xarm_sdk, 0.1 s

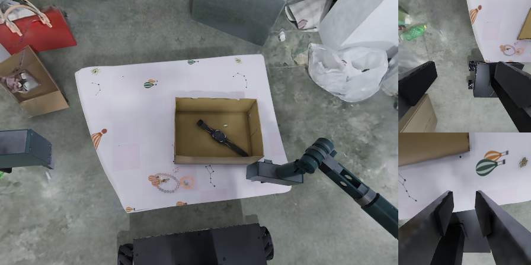R 385 -202 70, 6 10 -99, -22 -97 -11, 28. L 426 419 345, 1 1 -100, 1 -100 -1, 80. Camera 266 119 919, 34 -14 -93, -11 -99 11
right.set_servo_cartesian([384.7, -201.6, 70.0, -173.9, -2.0, -13.3])
right.set_gripper_position(299)
left.set_servo_cartesian([426.2, 419.0, 345.4, -179.5, -0.7, 0.4])
left.set_gripper_position(850)

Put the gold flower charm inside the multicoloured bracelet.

right.set_servo_cartesian([393.3, -266.1, 70.7, -177.9, -1.4, -5.7])
right.set_gripper_position(300)
left.set_servo_cartesian([425.1, 420.8, 344.5, -179.5, -0.7, 0.4])
